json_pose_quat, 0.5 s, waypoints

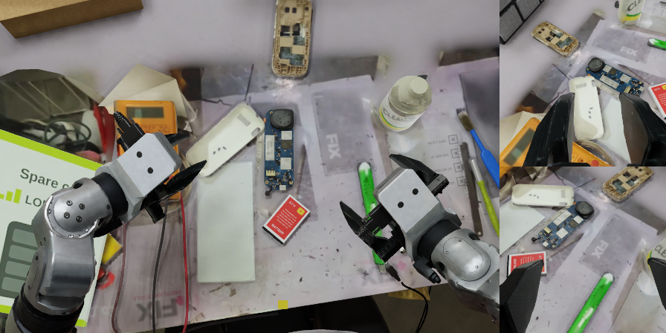R 206 -136 133, 66 40 -63, 56 -82 7, 75. L 269 65 152, 39 -74 -54, -90 -42 -7, 30. Camera 105 19 993, 16 -2 -99, -14 -99 0
{"right": {"position": [0.206, -0.136, 0.133], "rotation": [0.096, -0.858, -0.281, -0.418], "gripper": 0.075}, "left": {"position": [0.269, 0.065, 0.152], "rotation": [0.230, 0.731, -0.485, 0.420], "gripper": 0.030}}

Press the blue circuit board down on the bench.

{"right": {"position": [0.192, -0.059, 0.065], "rotation": [0.109, -0.889, -0.341, -0.286], "gripper": 0.070}, "left": {"position": [0.318, -0.041, 0.077], "rotation": [0.274, 0.659, -0.642, 0.281], "gripper": 0.004}}
